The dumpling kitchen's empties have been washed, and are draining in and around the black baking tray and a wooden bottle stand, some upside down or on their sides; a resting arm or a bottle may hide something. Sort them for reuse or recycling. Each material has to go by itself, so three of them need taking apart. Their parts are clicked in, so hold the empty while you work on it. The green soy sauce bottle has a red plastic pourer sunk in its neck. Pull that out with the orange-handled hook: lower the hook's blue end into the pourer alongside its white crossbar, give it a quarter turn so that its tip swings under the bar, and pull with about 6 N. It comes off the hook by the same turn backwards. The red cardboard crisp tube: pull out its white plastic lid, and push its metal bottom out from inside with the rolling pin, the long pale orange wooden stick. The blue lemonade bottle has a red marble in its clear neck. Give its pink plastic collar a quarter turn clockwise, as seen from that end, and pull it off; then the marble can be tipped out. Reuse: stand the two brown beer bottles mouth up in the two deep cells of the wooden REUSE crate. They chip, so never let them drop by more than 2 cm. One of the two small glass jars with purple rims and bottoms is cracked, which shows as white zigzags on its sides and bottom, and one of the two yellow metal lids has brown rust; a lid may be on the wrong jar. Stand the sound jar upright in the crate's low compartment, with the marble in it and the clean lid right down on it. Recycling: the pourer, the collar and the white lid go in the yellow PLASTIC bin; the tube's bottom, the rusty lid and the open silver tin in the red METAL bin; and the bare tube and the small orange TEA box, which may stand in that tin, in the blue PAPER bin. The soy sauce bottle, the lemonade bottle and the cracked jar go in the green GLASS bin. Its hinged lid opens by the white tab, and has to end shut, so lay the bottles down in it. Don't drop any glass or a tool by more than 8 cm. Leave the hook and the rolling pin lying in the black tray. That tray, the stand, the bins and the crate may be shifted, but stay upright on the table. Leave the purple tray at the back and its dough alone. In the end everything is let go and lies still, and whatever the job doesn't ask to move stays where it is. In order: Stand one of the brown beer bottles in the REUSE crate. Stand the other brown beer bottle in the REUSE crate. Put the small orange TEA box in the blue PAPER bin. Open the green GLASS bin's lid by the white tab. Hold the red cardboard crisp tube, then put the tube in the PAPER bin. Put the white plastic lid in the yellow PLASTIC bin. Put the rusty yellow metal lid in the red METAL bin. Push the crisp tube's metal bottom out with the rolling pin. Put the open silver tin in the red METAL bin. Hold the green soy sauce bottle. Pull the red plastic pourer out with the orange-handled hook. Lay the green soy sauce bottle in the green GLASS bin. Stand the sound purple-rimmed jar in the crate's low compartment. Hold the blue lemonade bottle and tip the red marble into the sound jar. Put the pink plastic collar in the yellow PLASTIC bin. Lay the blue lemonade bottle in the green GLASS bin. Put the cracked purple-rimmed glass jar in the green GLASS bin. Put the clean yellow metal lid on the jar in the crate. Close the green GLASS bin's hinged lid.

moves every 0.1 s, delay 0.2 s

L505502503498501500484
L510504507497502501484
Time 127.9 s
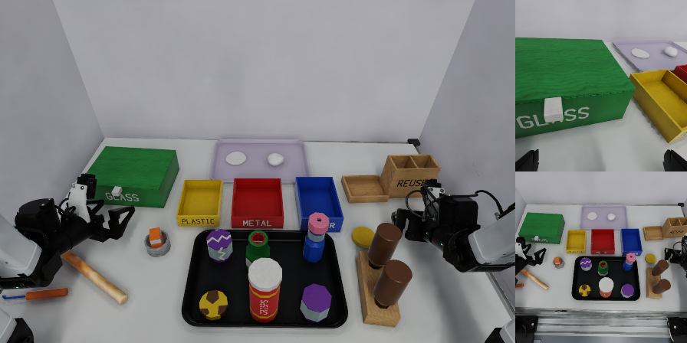C541 R600659390502554584401493507094 L414647386539529588592487464094

L527503510496506502489
L541498515497509502500
L559489514497513502500
L570484510497514501500
L575479503495513501500
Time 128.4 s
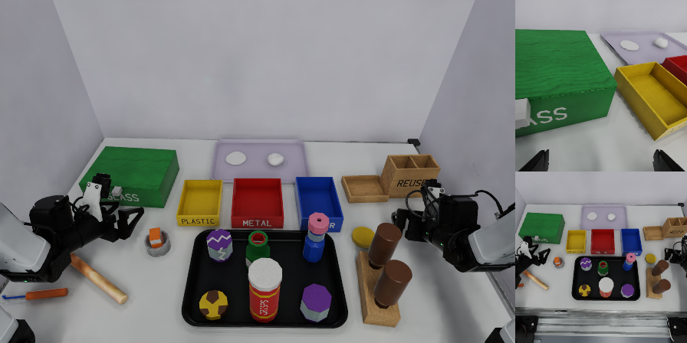C541 R600659390502554584401493507094 L423649387545533583589486457079

L577473499495510500500
L576467495494507500500
L576467492493504499500
L575472487491502501500
L574476483491501502500
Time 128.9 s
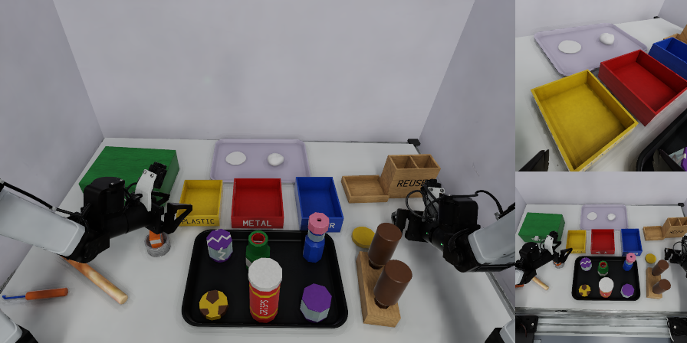C541 R600659390502554584401493507094 L456642386561539569578486439079

L574476478493501503500
L573476475494502504500
L573481470496504505500
L573485466497505506500
L573489460500509507500
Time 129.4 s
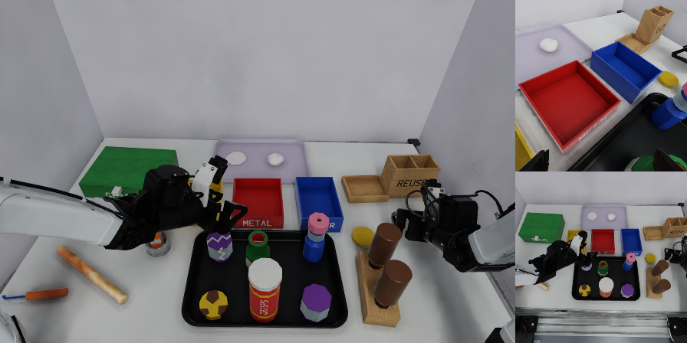C541 R600659390502554584401493507094 L489632375568544559570484431079

L573490457502511507500
L571492453504514506500
L570494450505516505500
L567497447507520504500
L566499444507522503500
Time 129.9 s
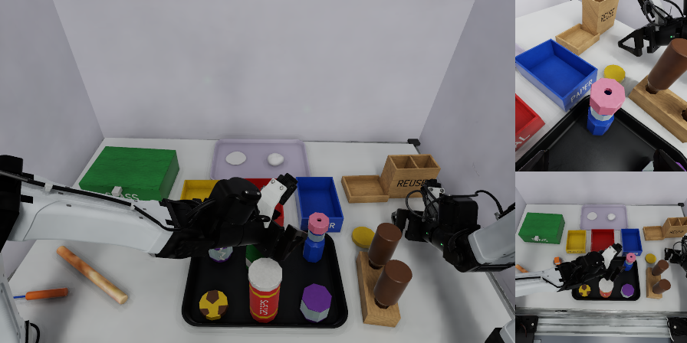C541 R600659390502554584401493507094 L520630355574550545557489419079

L561502446508523502500
L559503447508523501500
L551504457507520500500
L545504467505516499500
L532500486503509497500
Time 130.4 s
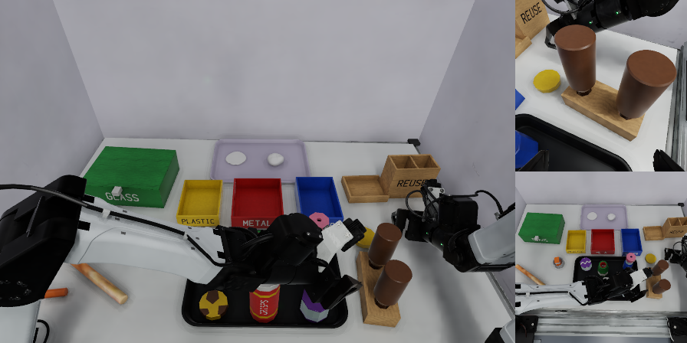C541 R600659390502554584401493507094 L543634334581552528534498406079

L524496498502504496500
L515491505501501496500
L512485505501500495500
L510483505501500495500
L508484504501500495500
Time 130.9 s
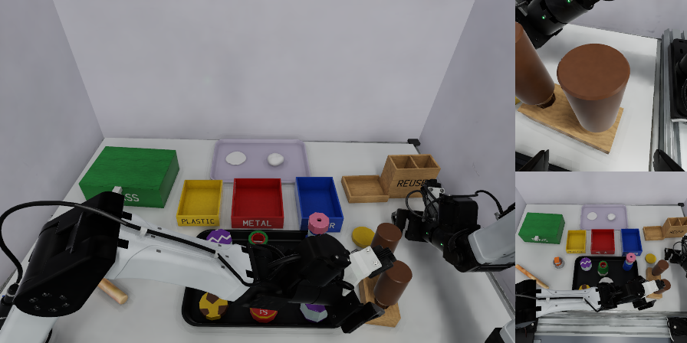C541 R600659390502554584401493507094 L552640328582553521524501403079

L508484504501500495500
L508484504501500495500
L508485504501500496500
L506489504501500497500
L503495503
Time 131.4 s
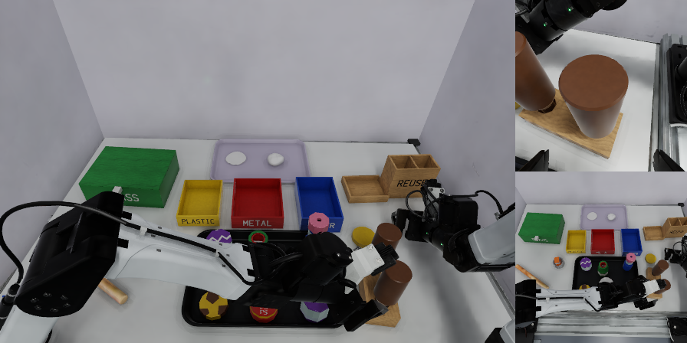C541 R600659390502554584401493507094 L553638328583551521524501403079

L500502502
L499504502
L499503501
hold
hold
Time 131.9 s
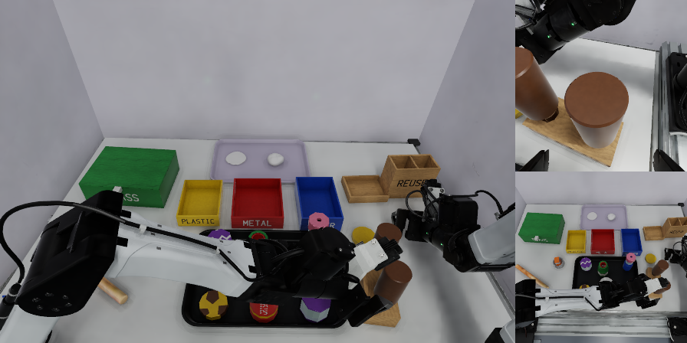C541 R600659390502554584401493507094 L554636329584550522525501403079

hold
hold
L499502499
L499502499
L499502499
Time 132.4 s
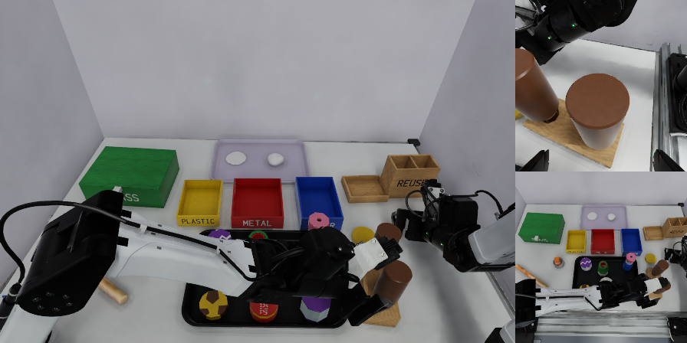C541 R600659390502554584401493507094 L555635329584549522525501403079

L503506502
L506510504
L515516507499500502500
L524517511
L529510511
L525507509
L516504505
L512501503500500501500
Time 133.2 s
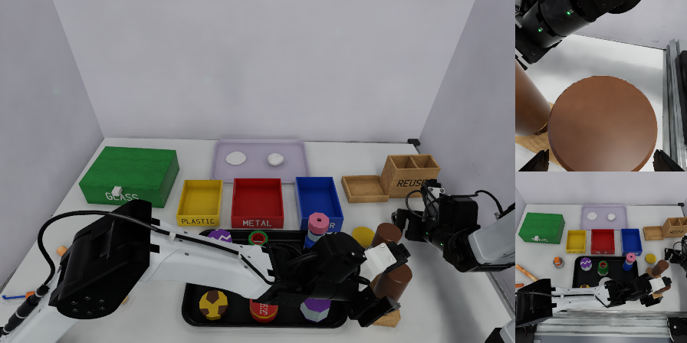C541 R600659390502554584401493507094 L561643332584550522525500403079

L506498501
L504497500
L502497500
L502497500
L502497500
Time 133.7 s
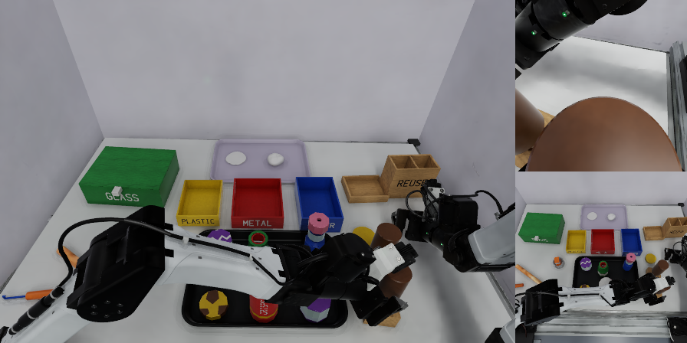C541 R600659390502554584401493507094 L565644333584549521524500403079

L502497500
L501499499
hold
L499502499500500501460
L500501499500500500460
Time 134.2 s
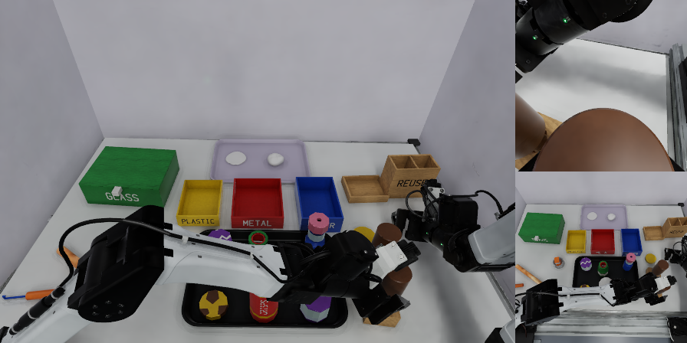C541 R600659390502554584401493507094 L566643333584550521525500403079

L500500499500500499460
L500500499500500499460
L500499500500500499460
L500499500500500499460
L500501499
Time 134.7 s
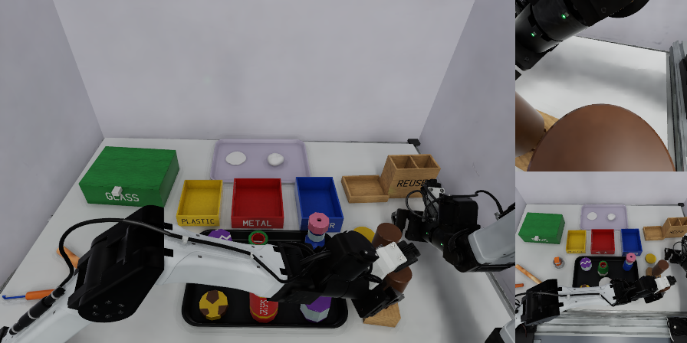C541 R600659390502554584401493507094 L565643333584551521524501403048

L499502500500500500490
L498495499500500501490
L496487499
L496474499
L496461499
L498456499
L500451499501500497490
L502452500501500495490
L503455499501500493490
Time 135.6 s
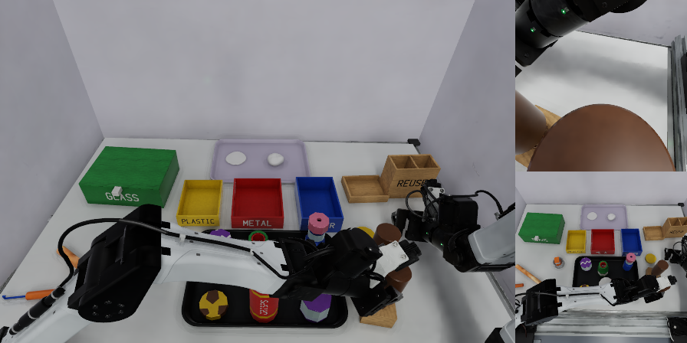C541 R600659390502554584401493507094 L565643333581555521524501403048

L503455500501500492490
L503456499502500492490
L503456499502500492490
L503456499502500492490
L503457500501500492490
L503459500501500492490
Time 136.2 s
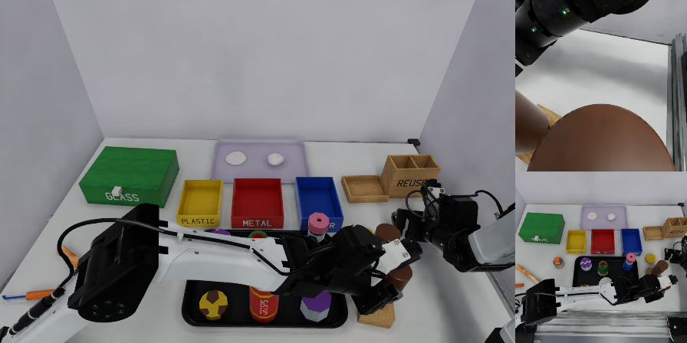C541 R600659390502554584401493507094 L564642333580556521525501403048

L504466501501500493490
L504481500501500495490
L503497501
L502510500
L501513500
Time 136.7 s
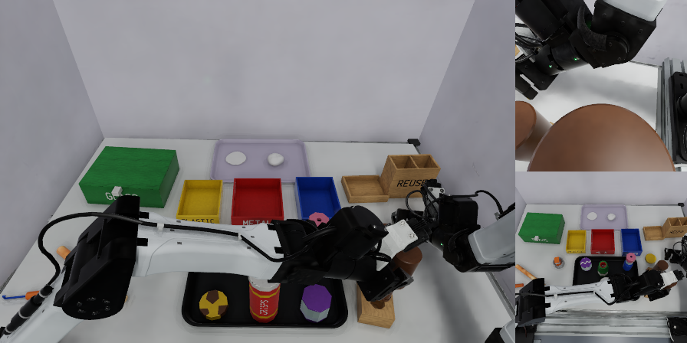C541 R600659390502554584401493507094 L565628333584550522525501403048

L501513500
L501513501
L501513500
L500514500
L500515499
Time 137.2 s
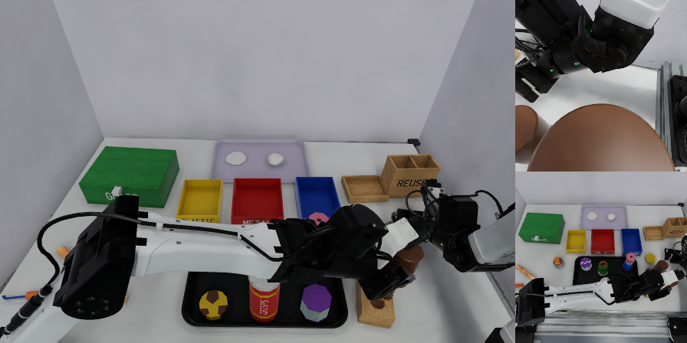C541 R600659390502554584401493507094 L565627333585549522525501403048

L499515500
L499515500
L498514500
L499510500
L499504499
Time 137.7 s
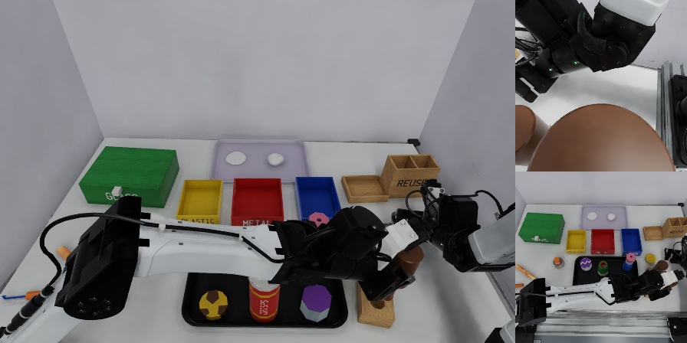C541 R600659390502554584401493507094 L566629333584549522525501403048

hold
L500497500
L500497500
L500497500
L500497500
L500497500
L500497500
L500497500
L500497500
L500497500
L500497500
L500497500
L500498500
L500497500
L500497500
L500498500
L498495500499500501490
L496493500499499503490
L492474505497495500490
L491453510495490496490
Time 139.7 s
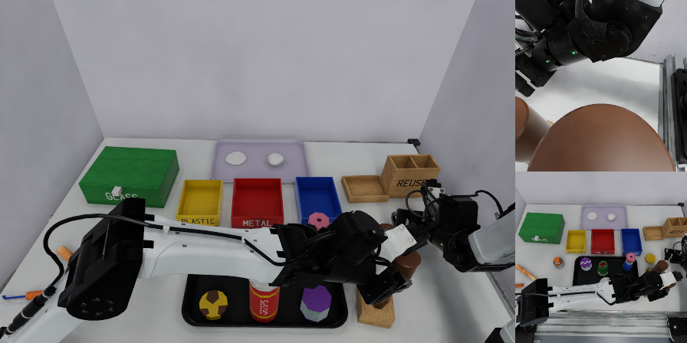C541 R600659390502554584401493507094 L565632333583551522525501403048

L480429523489482485490
L469407533484476475490
L458399545479472465490
L453402555476471457490
L459423560474474454490
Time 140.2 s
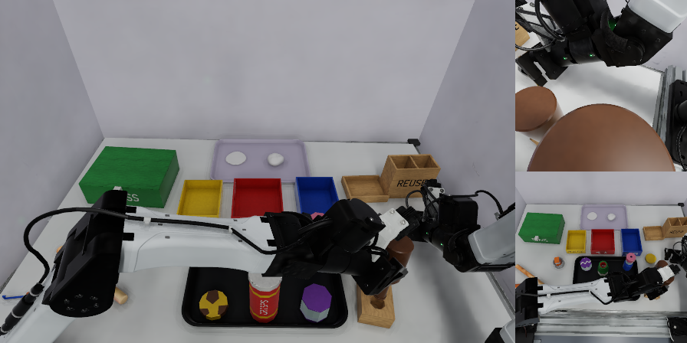C541 R600659390502554584401493507094 L560622335582550526537488408048

R500501499500501501500 L465445557472478454490
R496499500499503506460 L475468555472483455490
R492496500498505511460 L480480554472486455490
R484488496497508520474 L483481558473488453490
R476476494496511527500 L485481563473489451490
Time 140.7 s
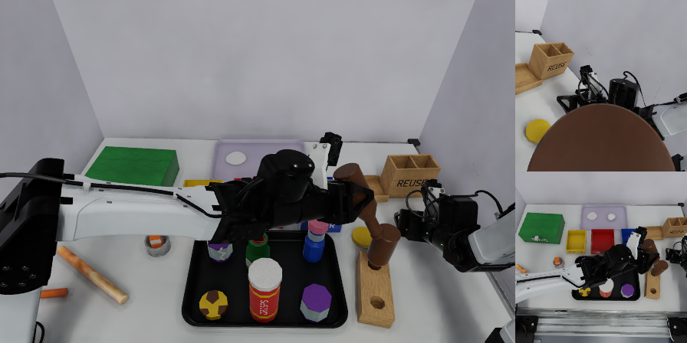C541 R600659389502555583401491508067 L545603356587522544548442434048

R463450492499511536500 L485491569475490451490
R455433491500511543500 L484503573475491453490
R448422489502507548500 L481510570477492457490
R443420488502503551500 L478506566480492459490
R440421491503499553500 L476493551487494464490
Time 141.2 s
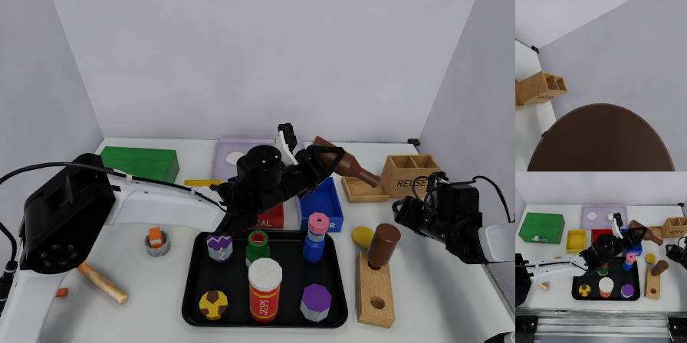C541 R590645387491553584411458517054 L540604381582495558518408465048

R439420494505495554500 L475484540492494468490
R441423499505495553500 L479480526497496476490
R443424501506495553500 L484482517499497483490
R451429503508497549500 L491484509502499490490
R460435504508500545500 L496488505503500496490
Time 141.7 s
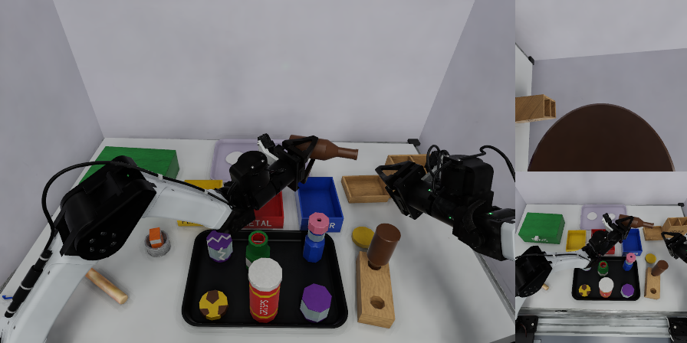C541 R568617385463534587450414512054 L533609399572483568491402485048

R471453508506502534500 L497490504504500498490
R477466512505503525500 L498491504504500498490
R485478514504502514500 L498491504504500498490
R490487513503501506500 L498491504504500498490
R495487510504501503500 L498491504504500498490
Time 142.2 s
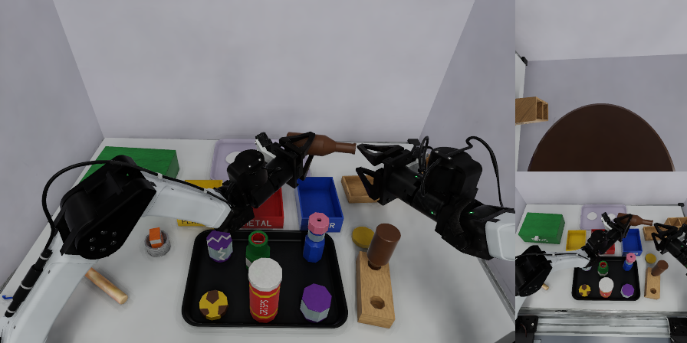C541 R554605386451514586489401510054 L532608399571480568487402485048

R497485506504501502500 L498492503503500498490
R498483504505501502500 L498495502
R498482504505501502500
R498483504505501502500 L501503500
R498483504505501502500 L501504500
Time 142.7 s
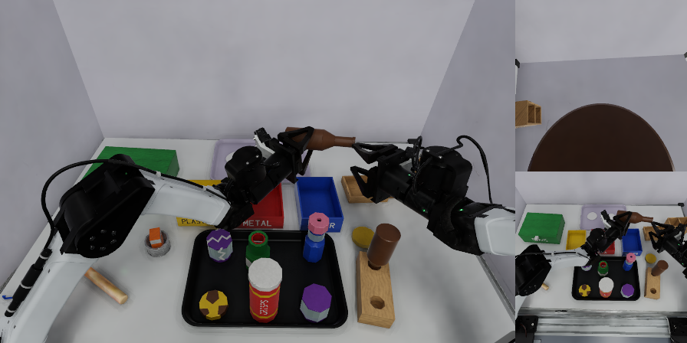C541 R552606387451514586491401511054 L531605400570477567485403483048

R498485503504501502500 L501504500
R499491502 L501502500
R500497501
hold
hold
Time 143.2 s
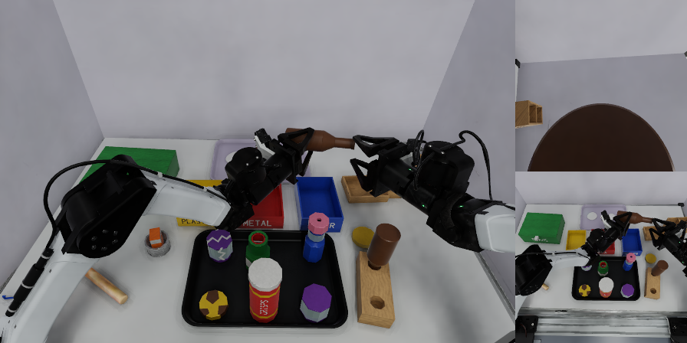C541 R552602388452510587493401507054 L532606400570477567485403482048

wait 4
R497501504500501500500
R494501509501502500500
R489501517
R486499522501501500500
R489497520
R492496514
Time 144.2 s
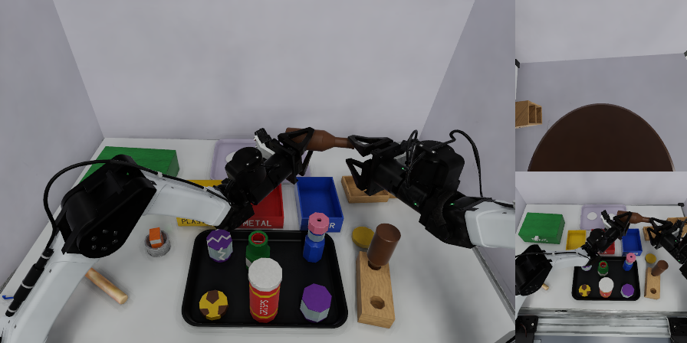C541 R549604392453511587492401508054 L532605400570477567485403482048

R496496506
R498496502
R499496501
R499496501
R500496501
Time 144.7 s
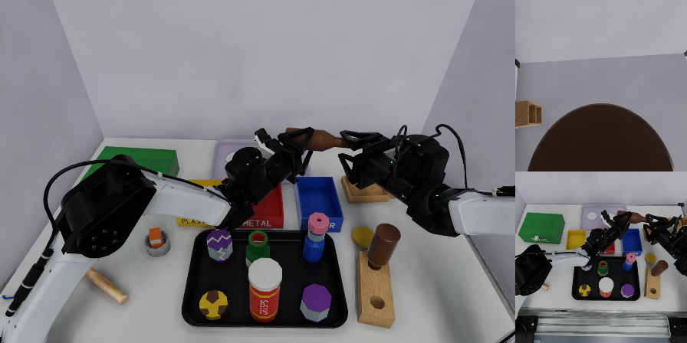C541 R547604396453511588492401508054 L532605401570477567485403482048

R500497500
R500497500500499500460
R500498500500499500460
R500498500500499500460
R500500500500500500477
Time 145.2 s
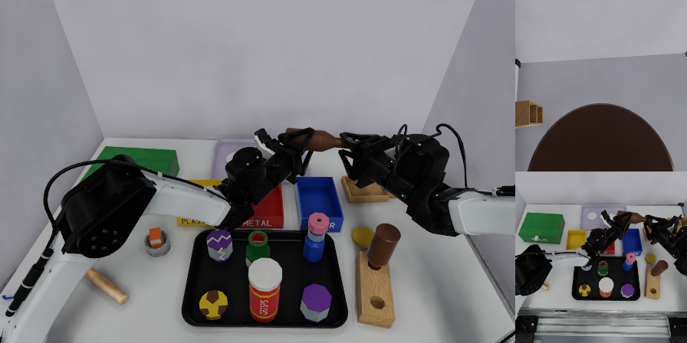C541 R547603396453510588493401507032 L532606401570477567485403482048

R500500500500500500477
R500500500499500500477
hold
hold
hold
hold
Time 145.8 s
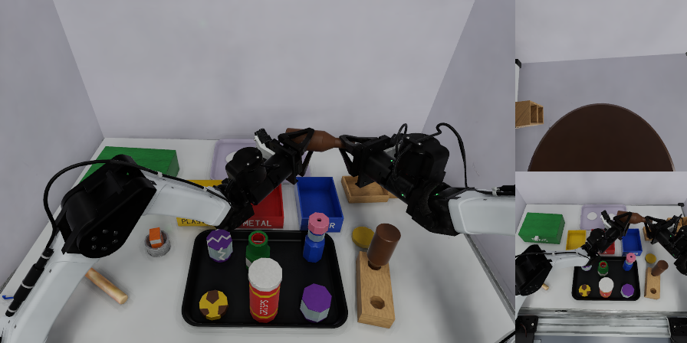C541 R547603396453510588493401507024 L532606401570477567486403482048

hold
hold
L500499499501500500524
L500499499501500500524
L500499499501500500523
R500495500 L500503499
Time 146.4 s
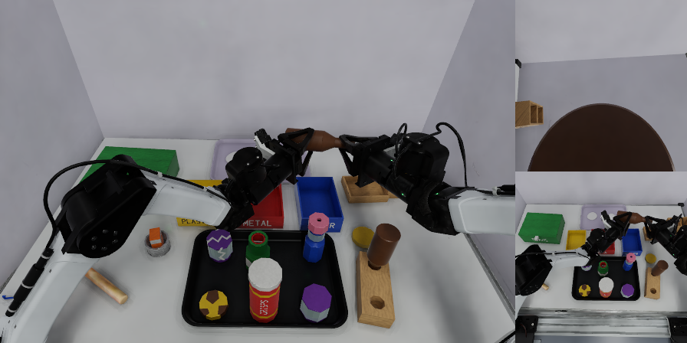C541 R547604397453511588492401508024 L532605401570477567485403482058

R500495500 L500503500
R500495500 L500504500
R500495500 L500504500
R500495500 L500503499
R500495500 L500503499
R500495500 L500502500
R500495500 L499502500
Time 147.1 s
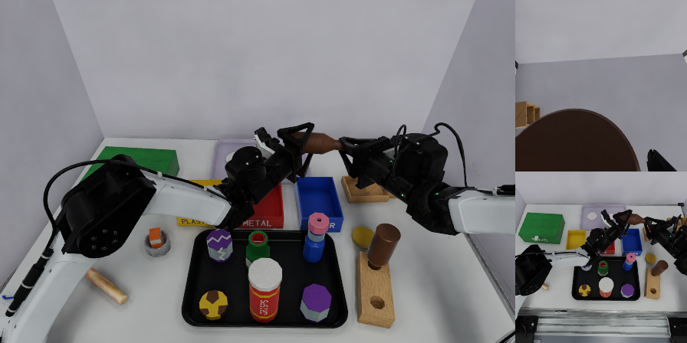C541 R547604396453512588492401510024 L532605401570476567485403482070

R500495500 L495497496501500499500
R500495500 L492492491502500497500
R500496500 L485497482502500498500
R500497500 L478502474502500500500
R500499500501500499490 L478513467502501511500
R500500499 L484521462504501519500
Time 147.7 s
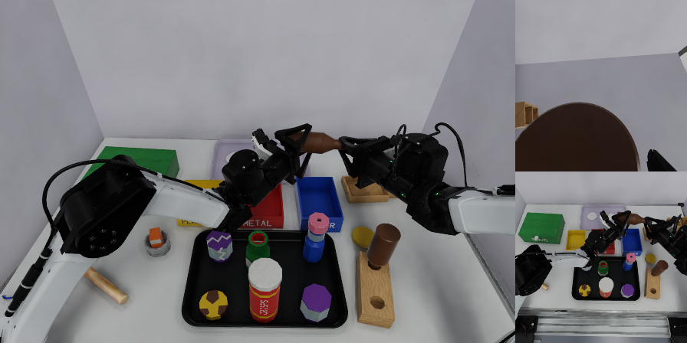C541 R547604396453512587492401509024 L529605399570474567484403480070

R505507504499500491490 L503529453508504535508
R509514508498501485490 L519537446511506548508
R518517516496499473490 L529532442516505553506
R526518522494498464490 L530528440519503554500
R543513529493496454490 L526534444523497553500
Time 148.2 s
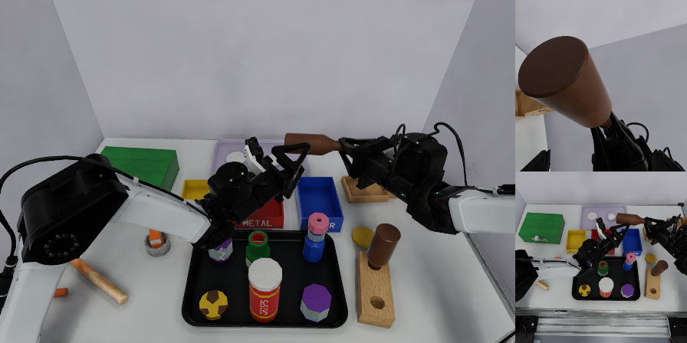C541 R547605397454515587486401509024 L528608383577487563508405470077

R555513529491494447490 L523539451526492552500
R567516527488493443490 L523543458529490549500
R573519524485492443490 L522545462530490546500
R578525522480492443490 L522555469530492545500
R581529521477493443490 L523570472528493547500
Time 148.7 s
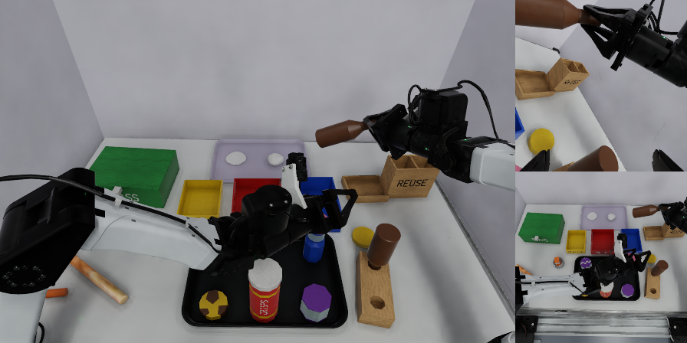C541 R567599411468534588441420510024 L541611358579507561549434443078

R582531517474493445490 L524577475526496547500
R583531512472492447490 L524574476525499545500
R581523506474493453490 L524562484519501536500
R579513502476494459490 L523553493514502528500
R559519498483497471490 L516540505507500519500
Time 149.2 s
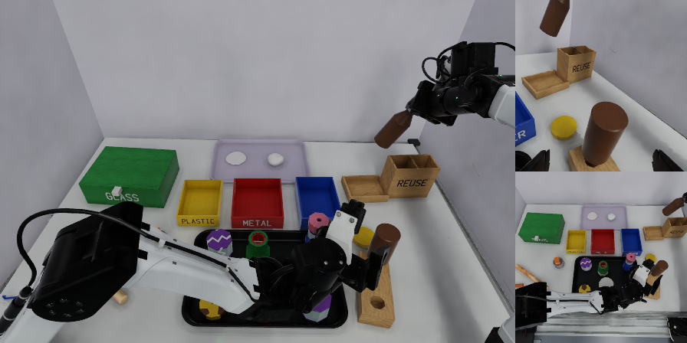C541 R597598425495559581406470517024 L553626345573518566568483429078

R540526497488498482490 L509532512502498512500
R517534493490499491490 L500528512499497509500
R503535494491499497490 L494528513498496507500
R499527495493499499490 L492529512498496507500
R499519496495499499490 L493529511498496507500
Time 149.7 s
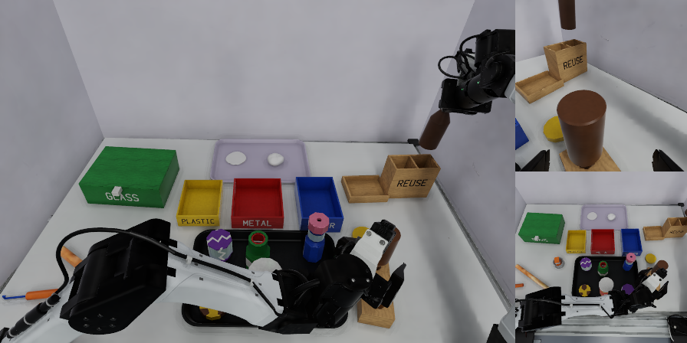C541 R617599428512566574402498518024 L561632343573520565567497426078

R499515497495499499490 L493529509497497507500
R499515496495499499490 L493529508497497507500
R499515496495499499490 L493529508498497507500
R499515496495499499490 L493529508498497507500
R499515496495499499490 L493527508498497507500
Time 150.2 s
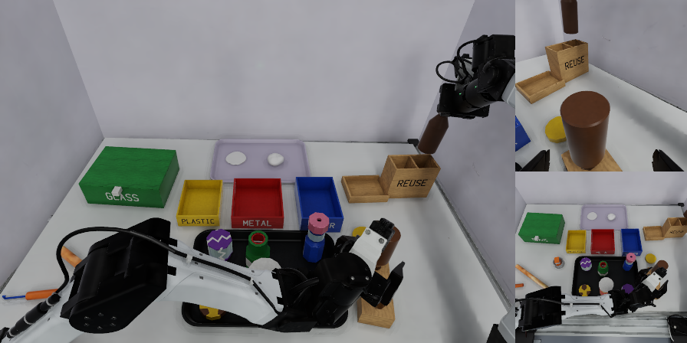C541 R617601428512567574402498518024 L560632343573520565567497426078

R499513496495500499490 L494522506498498506500
R499509497496500499490 L496514503498498504500
R500507498497500499490 L497506500
R500506498 L499502498
R501505498 L500501498
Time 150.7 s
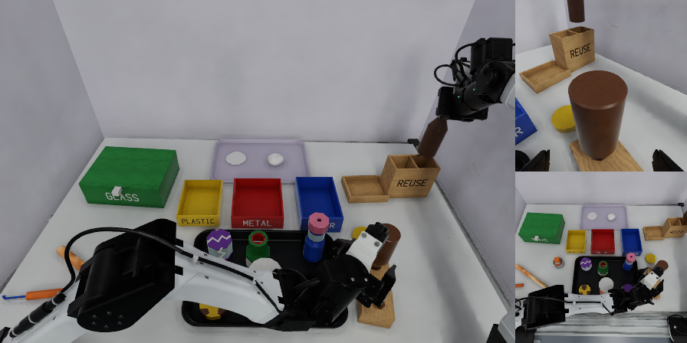C541 R616603427512568572402499517024 L559638346570525567569500428078

R501503498 L500500498
R500502499 L501500498
L501500498
L501499498
L500499498
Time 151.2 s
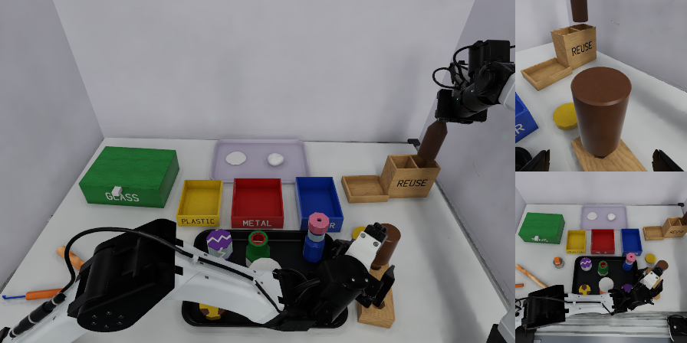C541 R616605427513570571402500517024 L558639346569526567570500428078

L501500498
L500500498
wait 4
L501498500
L501498500
R500501498 L505501503500501500500
R499502495499500501490 L509504506500501502500
R499502496 L517508515
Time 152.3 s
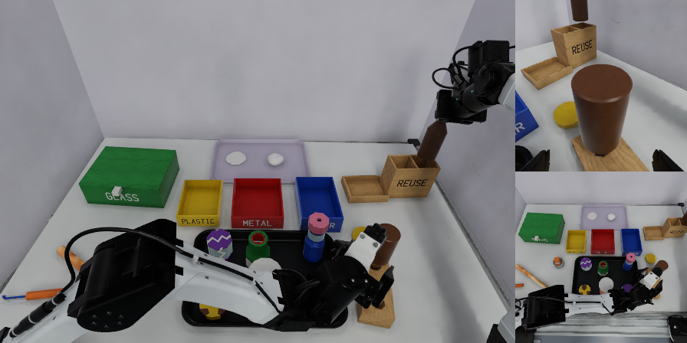C541 R616605427513570570402500517024 L558639346569526567570500428078

R499495498 L526508521
R500492499 L527504526
R500492499 L523502528
R500493499 L516498523501501500500
R499492499 L513495516
